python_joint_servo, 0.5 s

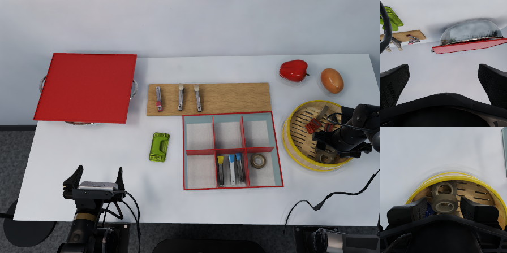R joints -11 91 -51 0 56 4, 255 -349 74, -2 -1 -100, 27 96 -1, 60. L joints -1 -1 1 3 25 2, 173 299 145, 93 3 -37, 2 99 12, 100. Camera 10 15 854, 38 6 -92, 2 -100 -5
right.servo_j([-0.196, 1.587, -0.893, -0.004, 0.969, 0.076])
right.gripper.move(0.060)
left.servo_j([-0.026, -0.017, 0.012, 0.060, 0.443, 0.031])
left.gripper.move(0.100)

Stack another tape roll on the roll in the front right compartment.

right.servo_j([-0.197, 1.589, -0.890, -0.004, 0.964, 0.076])
right.gripper.move(0.034)
